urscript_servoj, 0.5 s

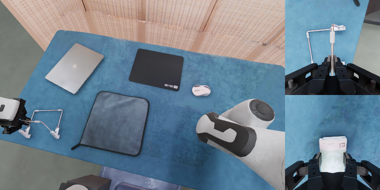R joints 19 12 -21 -150 13 161 114, 431 -283 43, 0 0 -100, -12 99 0, 42. L joints 35 -16 11 -160 5 144 77, 263 516 152, 0 0 -100, -98 -18 0, 5. Camera 228 12 786, 38 9 -92, 23 -97 0
servoj([0.3276, 0.2175, -0.3583, -2.6111, 0.2288, 2.8102, 1.9978]) # right
rq_move(128) # right
servoj([0.6137, -0.2722, 0.1940, -2.7862, 0.0821, 2.5150, 1.3405]) # left
rq_move(240) # left

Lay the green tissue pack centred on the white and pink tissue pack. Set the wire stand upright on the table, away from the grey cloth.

servoj([0.3324, 0.2094, -0.3658, -2.6075, 0.2159, 2.7930, 2.0077]) # right
rq_move(30) # right
servoj([0.6140, -0.2731, 0.1946, -2.7843, 0.0824, 2.5127, 1.3408]) # left
rq_move(126) # left
